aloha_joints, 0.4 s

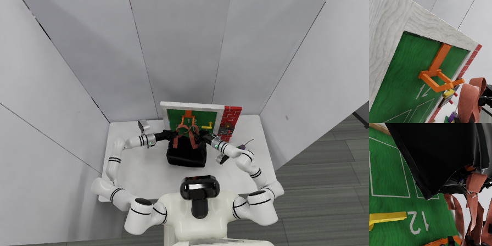R joints 17 104 -99 -121 -134 -55 12, 428 -30 333, 67 64 -38, -60 77 24, 21. L joints -30 -82 100 68 53 64 -129, 436 91 327, 32 -90 -31, -78 -43 45, 11. Camera -85 50 1371, 49 -1 -87, -6 -100 -2
[-0.519, -1.433, 1.746, 1.183, 0.929, 1.117, -2.257, 0.18, 0.303, 1.816, -1.721, -2.109, -2.345, -0.964, 0.211, 0.34]

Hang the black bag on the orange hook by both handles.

[-0.677, -1.480, 1.745, 0.921, 0.919, 1.182, -2.170, 0.00, 0.394, 1.781, -1.690, -1.930, -2.258, -0.890, 0.131, 0.00]
